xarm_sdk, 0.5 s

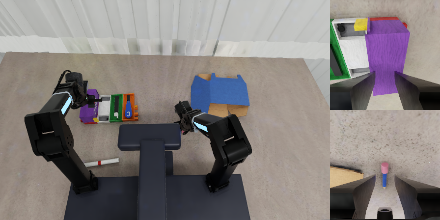R 296 -145 43, 25 3 -97, -14 99 -1, 34. L 400 340 126, 32 15 -94, -7 99 13, 29. Camera -97 -32 945, 49 -2 -87, -2 -100 1
right.set_servo_cartesian([296.0, -145.0, 42.8, -179.6, 14.4, -171.8])
right.set_gripper_position(342)
left.set_servo_cartesian([400.4, 339.6, 126.4, 171.9, 19.0, -178.7])
left.set_gripper_position(296)

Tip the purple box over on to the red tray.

right.set_servo_cartesian([296.0, -145.1, 42.6, -179.6, 14.3, -171.8])
right.set_gripper_position(346)
left.set_servo_cartesian([403.8, 384.4, 114.8, 209.7, 17.2, -167.0])
left.set_gripper_position(285)
